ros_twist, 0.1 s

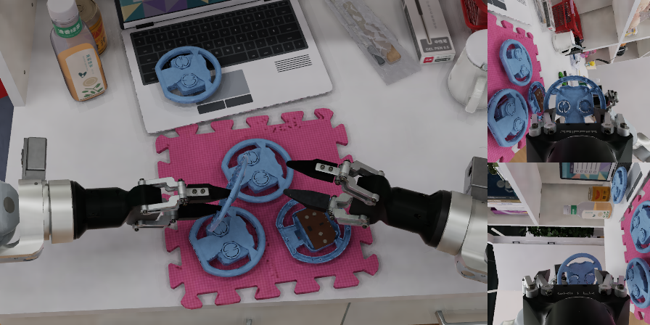R 517 -58 173, 42 91 0, 2 0 -100, 74. L 508 32 152, 5 -97 -23, -17 -24 96, 63. Camera 86 59 1007, 48 -6 -87, -13 -99 0

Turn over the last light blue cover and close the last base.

right_twist: {linear: {x: 0.009, y: -0.003, z: -0.001}, angular: {x: -0.02, y: -0.02, z: 0.03}}
right_gripper: {position: 0.075}
left_twist: {linear: {x: 0.002, y: -0.063, z: 0.045}, angular: {x: -0.38, y: 0.22, z: 0.06}}
left_gripper: {position: 0.052}
